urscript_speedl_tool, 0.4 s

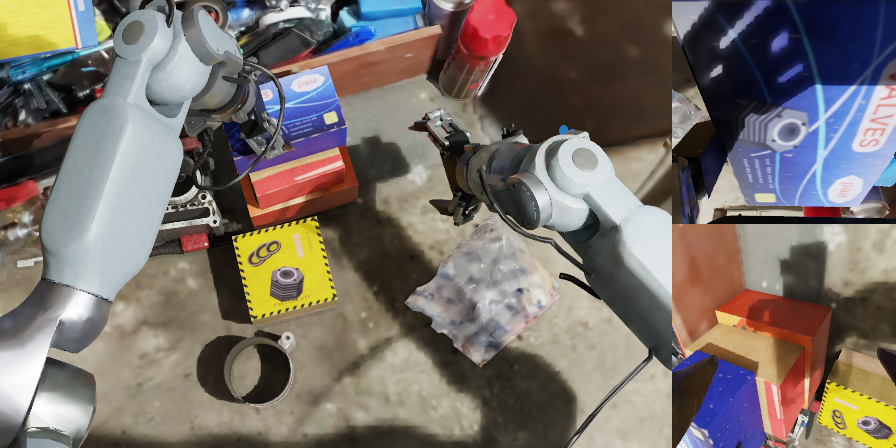R 110 1139 358, -42 85 33, 29 47 -83, 101. L -70 1124 416, 36 93 11, -30 0 95, 85. Camera 1333, 0 97 24, 100 0 0

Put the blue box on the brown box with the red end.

speedl(in_tool([0.000, 0.000, 0.000, 0.00, 0.00, 0.00]), a=5) # right
rq_move(0) # right
speedl(in_tool([0.003, 0.000, 0.008, 0.01, 0.00, 0.02]), a=5) # left
rq_move(1) # left
